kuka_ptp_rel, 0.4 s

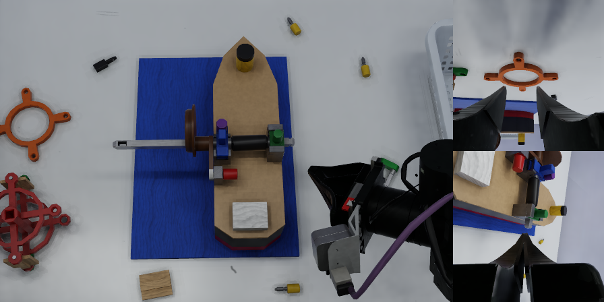R joints 20 57 29 -5 -43 -89, 255 -114 149, 33 85 -40, 54 18 82, 0. L joints 24 118 91 -66 12 -80, 371 389 59, 4 -21 -98, 97 23 -1, 34. Camera 4 4 860, 37 0 -93, 2 -100 1

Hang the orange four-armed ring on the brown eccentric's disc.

L: PTP_REL {A1 -0.18, A2 0.67, A3 -0.35, A4 0.38, A5 0.22, A6 0.13}
L: GRIP(33.9)
